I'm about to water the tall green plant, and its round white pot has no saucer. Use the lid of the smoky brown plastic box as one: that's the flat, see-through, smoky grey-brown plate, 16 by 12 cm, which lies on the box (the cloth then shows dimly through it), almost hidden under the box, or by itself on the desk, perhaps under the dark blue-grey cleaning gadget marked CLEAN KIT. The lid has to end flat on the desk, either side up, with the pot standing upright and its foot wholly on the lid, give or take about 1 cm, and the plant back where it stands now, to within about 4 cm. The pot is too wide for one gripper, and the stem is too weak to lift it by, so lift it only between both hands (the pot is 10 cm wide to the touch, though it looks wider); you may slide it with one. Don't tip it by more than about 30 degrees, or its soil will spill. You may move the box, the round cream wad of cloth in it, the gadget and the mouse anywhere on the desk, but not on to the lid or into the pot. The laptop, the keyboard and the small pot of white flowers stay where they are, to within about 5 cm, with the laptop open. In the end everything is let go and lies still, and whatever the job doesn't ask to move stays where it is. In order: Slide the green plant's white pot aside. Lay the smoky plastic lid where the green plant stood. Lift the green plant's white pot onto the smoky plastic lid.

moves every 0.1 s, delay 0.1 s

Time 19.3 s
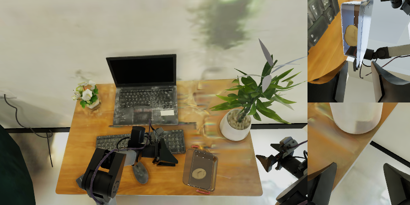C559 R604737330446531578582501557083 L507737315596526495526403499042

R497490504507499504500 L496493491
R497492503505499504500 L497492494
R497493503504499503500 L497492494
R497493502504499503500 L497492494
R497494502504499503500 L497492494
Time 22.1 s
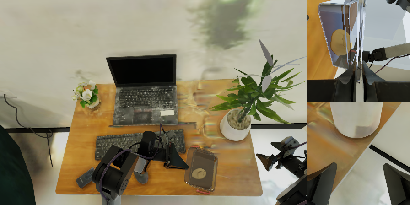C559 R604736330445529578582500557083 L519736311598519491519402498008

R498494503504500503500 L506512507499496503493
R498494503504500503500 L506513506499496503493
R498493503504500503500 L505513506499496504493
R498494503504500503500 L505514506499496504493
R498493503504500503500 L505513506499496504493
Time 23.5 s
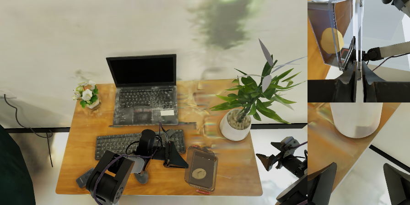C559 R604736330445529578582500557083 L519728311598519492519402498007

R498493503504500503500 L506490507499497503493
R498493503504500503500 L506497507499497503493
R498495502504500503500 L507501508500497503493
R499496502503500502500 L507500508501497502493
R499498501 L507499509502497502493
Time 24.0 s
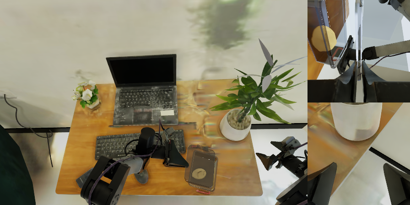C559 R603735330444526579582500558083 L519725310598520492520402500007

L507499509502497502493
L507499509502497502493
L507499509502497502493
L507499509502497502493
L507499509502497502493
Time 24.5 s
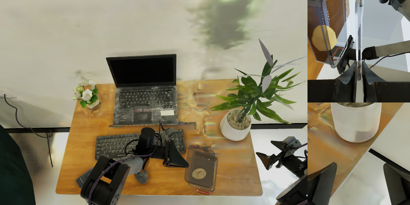C559 R603734331444525579582500558083 L519725310598520492520402501007

L507498509503497502493
R499502499 L507498509503497501493
R499502499 L507498509503497501493
R499502499 L507498509503497501493
R499502499 L507498509503497501493
R499502499 L507498509504497501493
R499502499 L507498509504497501493
R499501499 L507498509504497501493
L507498509504497501493
L507498509504497501493
L507498509503498501493
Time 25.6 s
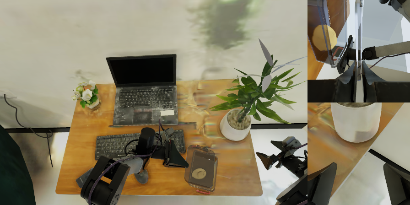C559 R603734331444525579582500558083 L519726310598521492521402502007

L507497509503498501493
L505498507
L503500504
L502501502
L502501502
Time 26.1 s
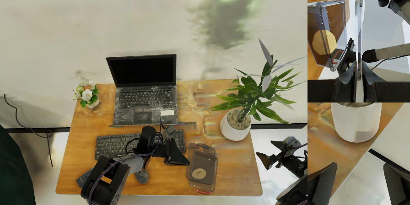C559 R603734331444525579582500558083 L520725312598521494521402499007

L502501502
L503501506500497501493
L503501511500495502493
L504502523501489503493
L505502534501485504493
L505502546502479505493
L505503554502476505493
L504505545501480504493
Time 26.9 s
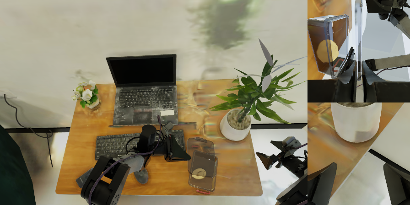C559 R603734331444525579582500558083 L521725321596526509526403503007

L503507548501479503493
L504510552500477503493
L503511548500479503493
L504509551501479502493
L506508554502478501493
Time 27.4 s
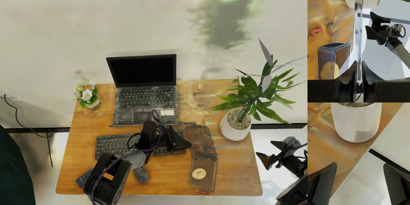C559 R603734331444525579582500558083 L523726333592530527528404508007

L507507551502479500493
L508508552502478499493
L510508553502478499493
L511506549503480498493
L514506550503480498493
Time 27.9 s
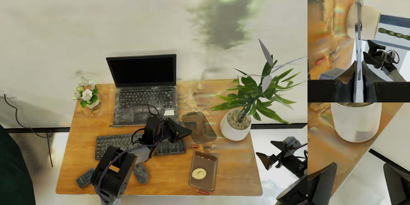C559 R603734331444525579582500558083 L525728349583531547527405515007

L515506550503481497493
L515506546503483497493
L519507544503486497493
L523508543502489498493
L525508540502491498493
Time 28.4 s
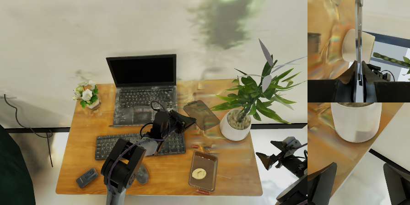C559 R603734331444525579582500558083 L531729364574528561522404517007

L527512536501494499493
L528519533499496501493
L525523529498498502493
L523529523496498503493
L519533518495498504493
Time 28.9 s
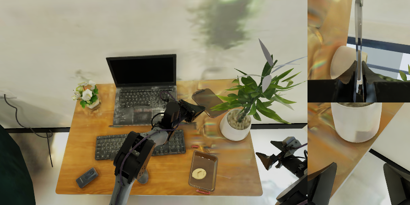C559 R603734331444525579582500558083 L543728377574523563519403514007

L514531513496498503493
L510534508496498504493
L506535505496497504493
L505533505496497504493
L505531504497497504493
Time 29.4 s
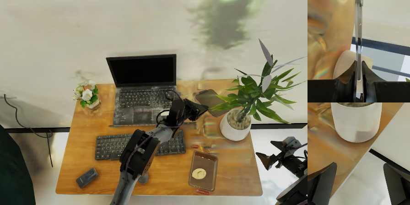C559 R603734331444525579582500558083 L547734380574527562521404517007

L504528504498497503493
L504527504498497503493
L503527504498497503493
L503526504498497503493
L503526504499497503493
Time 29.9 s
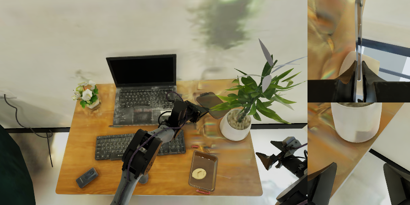C559 R603734331444525579582500558083 L549738379573531561523405520007

L502523504499497503493
L502521504499498502493
L501519504499498502493
L501518505
L501518504
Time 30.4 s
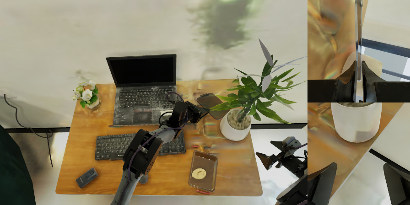C559 R603734331444525579582500558083 L549740379572532561524405521007

L501518504
L500519504499498502493
L500519504
L501518504
L501518504
L501518504
L501518504
L501518504
L500516503
L500510502
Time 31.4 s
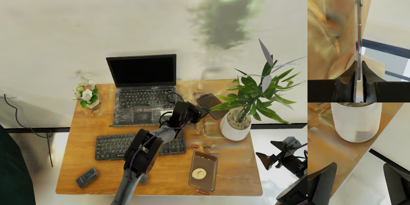C559 R603734331444525579582500558083 L549742380572533562525405521007

L499508501
L499508500
L499507500
L498508500
L498508500
L498508500
L498508500
L498507500
L498507500
L498507500
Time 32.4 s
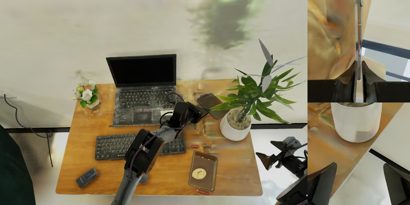C559 R603734331444525579582500558083 L550743380572532562524405521007

L498507500
L498507500500499501517
L498507500499499501517
L499506499499499501515
hold
L500496499
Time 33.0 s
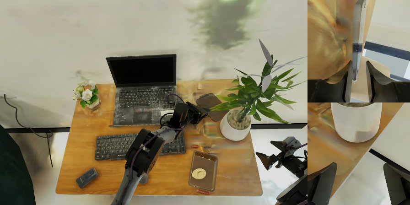C559 R603734331444525579582500558083 L549745381570534563525406522023

L500496498
L501496498
L501497498
L501498498499501501500
L501499498498501503500
L501501498496501505500
L501500498496501506500
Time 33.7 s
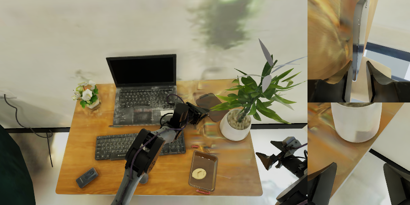C559 R603734331444525579582500558083 L549747380569536563527407524024

L501497499496501506500
L498495495497502505500
L494491493498502504500
L490484489
L485478485
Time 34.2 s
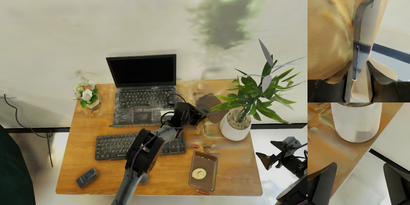C559 R603734331444525579582500558083 L548749380567543561532410529024

L483468483501502500500
L484456485504502498500
L490449488509506497500
L493443491513510497500
L497444493519516497500
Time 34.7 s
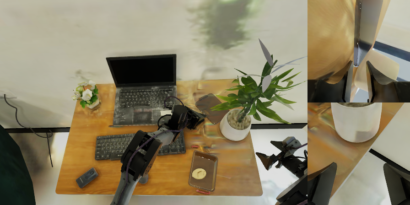C559 R603734331444525579582500558083 L544746373567545559535411528024

L499449492521520498500
L499454491524523499500
L500456489525524499500
L503456490527525498500
L505456491529525498500
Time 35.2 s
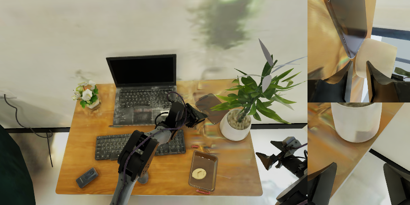C559 R603734331444525579582500558083 L545742371577538551541409506024

L508459492530525497500
L510463494530525496500
L510469495530524496510
L508480494529524497510
R499501502500499500500 L506490493527523498514
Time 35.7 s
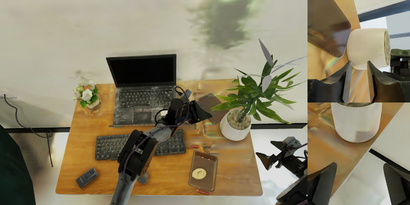C559 R603734331444525579582500558083 L550734369590524538537414465033

R497502505 L506494492527523498508
R494503511501496500500 L505491493527523497513
R491504517501494500500 L505489493528523496508
R490505522502493500500 L505487493529522495513
R493502526504492499500 L505489492529522495508
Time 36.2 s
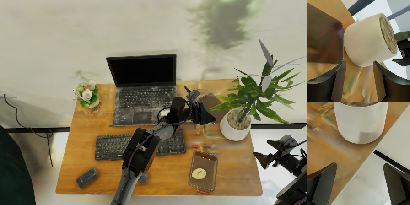C559 R600737332440525576579504561083 L554736367596517522527425439050

R496498528505493498500 L505491492528522494513
R496498529506493498500 L505492492528522494509
R494498529506493499500 L505494492528521494513
R494498528506493499500 L505494492527520494508
R498496523506495499500 L503493492521517495505
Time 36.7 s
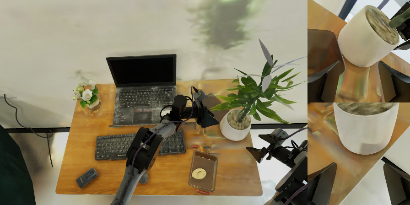C559 R594740341432523570572505569083 L558736367600508504507449414072

R499495520506495499500 L503494492521517494508
R500494519506496499500 L502495492521517494508
R500495517505497499500 L502495493518515494505
R498495512504497499500 L501497492519515494507
R500494510504498499500 L502497492520516494507
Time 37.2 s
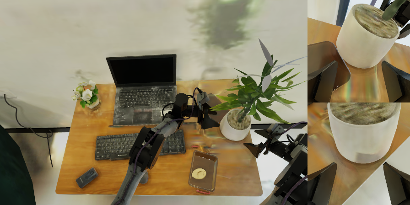C559 R592741346429522567569504572083 L560737367600503491493468406082

R502494510504498499500 L502496493518515494500
R502494508504499499500 L503497492518515494500
R501494508504499499500 L503499490519516494500
R500494507504499499500 L502499490515514495500
R501495507504499499500 L501500490512512496500
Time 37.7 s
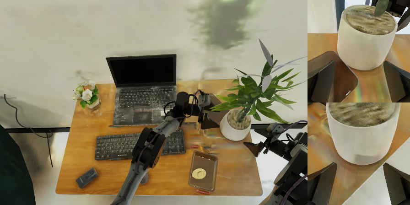C559 R593741346429522567569503572083 L562736367598500480480489403086

R501495506504499499500 L501500489509511497500
R501495506504499499500 L500499490507509498500
R501495506504499499500 L500499491504508499500
R501495506504499499500 L499498492502507500500
R501495506504499499500 L499499493501506500500
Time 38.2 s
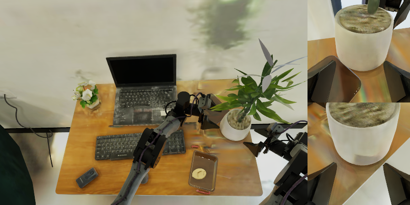C559 R593740346429521567569503572083 L563736366597499474474499403086

R501495506503499499500 L498500492500505501500
R502496506503499499500 L498501492499505501500
R502497504 L498502492499505501500
R502499503 L498502492498505502500
R501500502 L498502492498505502500
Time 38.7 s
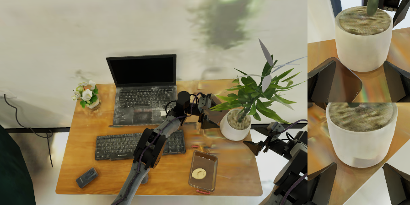C559 R592739347428520567568502573083 L563736367596499473473501404086

R501500502 L498501492498505502500
R501499502 L498501492499504501500
R501499502 L498500492499504501500
R501499502 L498500492499504501500
R501499502 L498500492499504501500
R501499502 L498500492499504501500
R501499502 L498500492499504501500
R502499502 L498500493499504501500
